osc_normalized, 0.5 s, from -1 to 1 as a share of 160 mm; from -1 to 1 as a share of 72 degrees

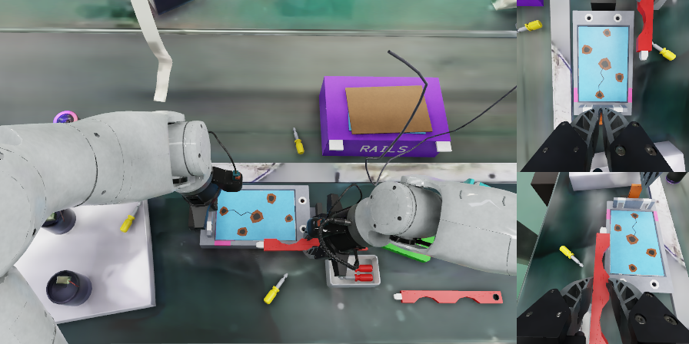R 265 -108 79, -1 49 -87, 100 2 0, 24. L 340 86 103, 0 -14 -99, -100 -1 0, 0. Camera 96 -2 859, 38 0 -92, 1 -100 1

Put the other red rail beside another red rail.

[-0.372, -0.804, -0.004, 0.001, -0.001, 0.001, 0.70, 0.001, 0.002, 0.000, -0.002, -0.001, 0.002, 1.00]
